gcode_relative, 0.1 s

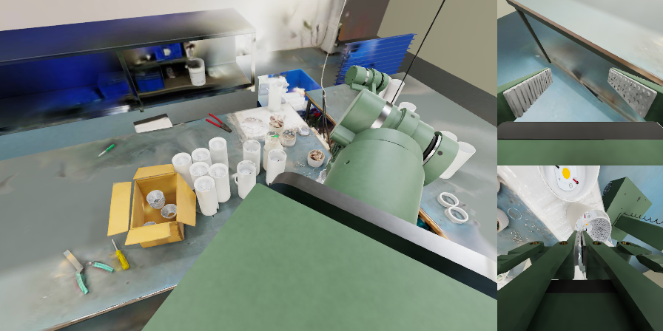R 148 -739 214, 10 30 -95, -40 89 24, 3. L 604 418 106, 72 0 -69, 1 -100 1, 85. Base. Head -58 48. Camera 85 -54 904, 36 -57 -74, -84 -54 0

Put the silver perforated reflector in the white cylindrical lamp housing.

T1 G91 G1 X0.0 Y-0.5 Z-5.9 A0.0 B0.0 C0.0 S0.0
